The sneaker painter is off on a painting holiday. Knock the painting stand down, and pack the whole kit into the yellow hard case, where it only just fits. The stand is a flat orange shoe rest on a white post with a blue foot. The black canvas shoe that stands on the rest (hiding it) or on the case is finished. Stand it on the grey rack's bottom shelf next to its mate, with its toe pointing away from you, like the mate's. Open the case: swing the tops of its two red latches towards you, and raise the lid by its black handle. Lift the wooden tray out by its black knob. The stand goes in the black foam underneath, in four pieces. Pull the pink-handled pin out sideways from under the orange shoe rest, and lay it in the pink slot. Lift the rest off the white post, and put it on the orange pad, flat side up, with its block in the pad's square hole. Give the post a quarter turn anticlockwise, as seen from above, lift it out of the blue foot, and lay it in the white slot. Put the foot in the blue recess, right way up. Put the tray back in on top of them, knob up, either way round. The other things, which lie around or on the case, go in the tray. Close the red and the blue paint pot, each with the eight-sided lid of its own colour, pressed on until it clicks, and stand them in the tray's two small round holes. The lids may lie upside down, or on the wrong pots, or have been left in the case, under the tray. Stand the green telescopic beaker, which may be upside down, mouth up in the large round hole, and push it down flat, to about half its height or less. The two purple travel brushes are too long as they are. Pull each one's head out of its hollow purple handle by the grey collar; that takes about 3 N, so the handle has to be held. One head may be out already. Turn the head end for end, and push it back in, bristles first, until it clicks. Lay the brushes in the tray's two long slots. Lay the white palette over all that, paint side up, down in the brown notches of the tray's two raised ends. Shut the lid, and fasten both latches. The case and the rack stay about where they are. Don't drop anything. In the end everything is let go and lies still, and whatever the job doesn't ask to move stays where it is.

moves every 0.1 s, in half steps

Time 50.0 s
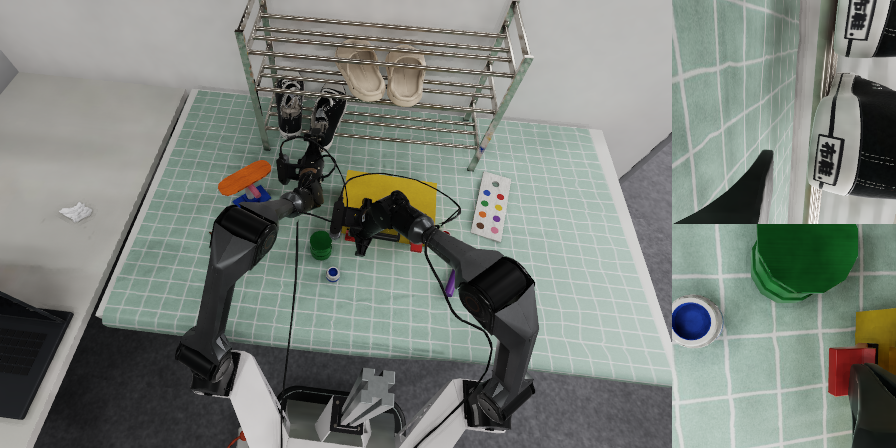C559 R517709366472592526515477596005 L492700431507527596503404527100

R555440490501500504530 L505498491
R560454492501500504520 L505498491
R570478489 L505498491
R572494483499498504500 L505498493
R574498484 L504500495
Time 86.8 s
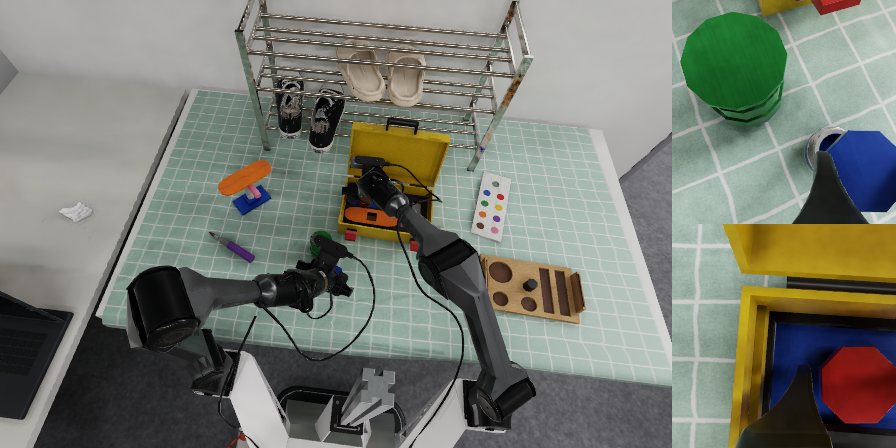C559 R530722403504590543600500491059 L506713340529584547587498450041

R498508499 L501500492480482514490
R496508499 L498502493481484512490
R496506499499500502460 L494504494488490509490
R498506499500500500460 L496504494494496506490
R498504499500500500460 L495502496
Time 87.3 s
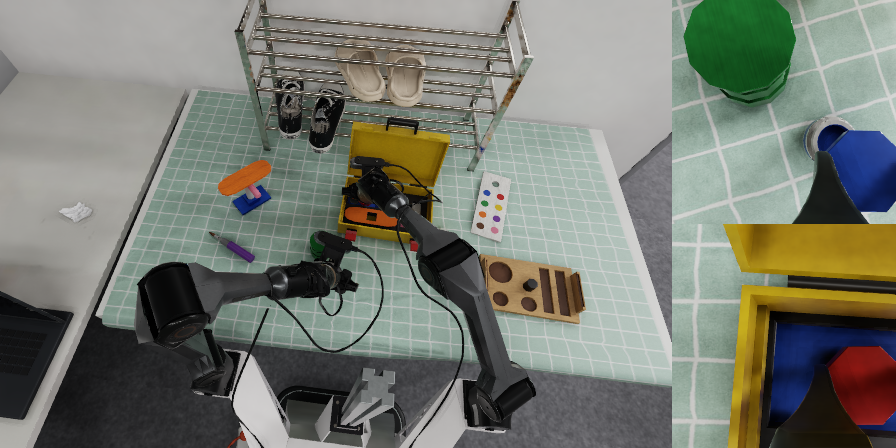C559 R530723403504590543600500491041 L507713340520589540591498459041

R499504497498500499460
R499504497500500500460
R499504497500500500460
hold
hold
hold
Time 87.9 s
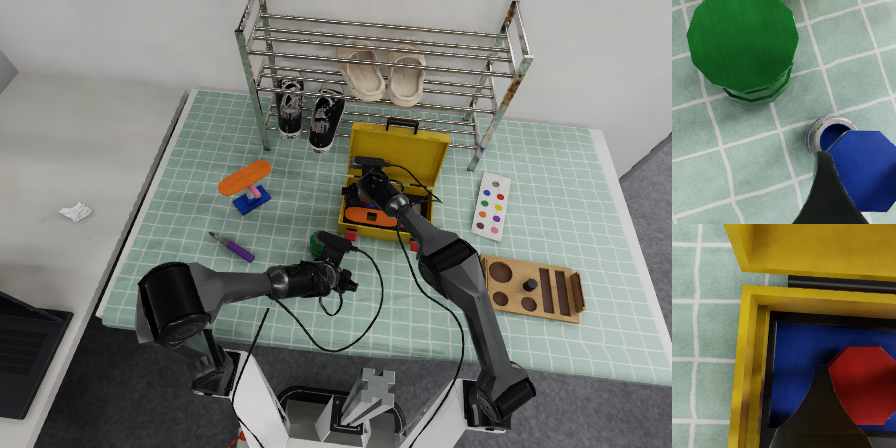C559 R530723403504590544600500491041 L506713340519589540591499459041

hold
hold
hold
R497486501502500501490 L502500513
R497470503503500503490 L502502524500502500490
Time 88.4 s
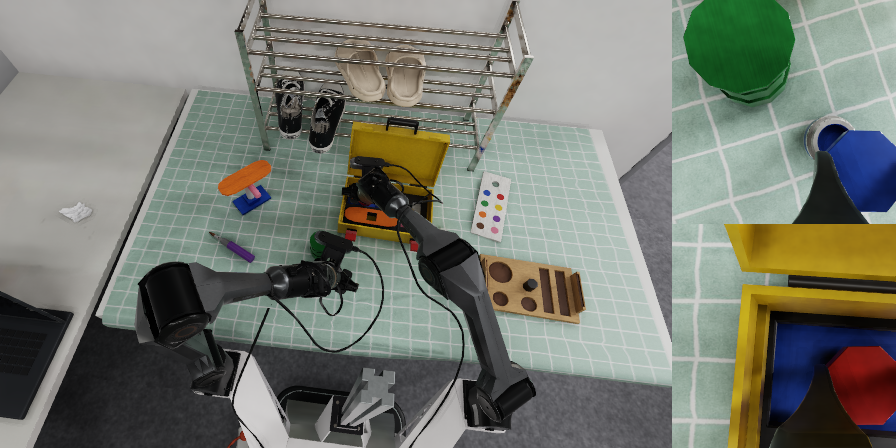C559 R530723403503590544600500491041 L507713340519589540591499458041

R499448504 L501504532
R499426504505500504490 L499506538497502501490
R508402496505498504490 L503504527
R517386489505494504490 L505502515
R516408491505494504490 L504500508
